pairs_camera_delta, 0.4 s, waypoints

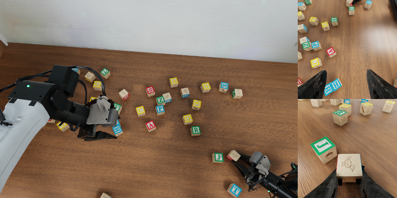R 320 219 692, -61 -41 68, 73 -63 28, 32. L -101 82 561, 74 36 57, -9 89 -44, 60. Camera 747, -1 -43 -90

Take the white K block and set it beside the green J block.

R: position x=-8 y=+1 z=+8 rotation rx=-1.6 ry=-2.1 rz=+0.0 grip=-32 | L: position x=+0 y=+0 z=+0 rotation rx=+0.1 ry=+0.0 rz=+0.0 grip=-1
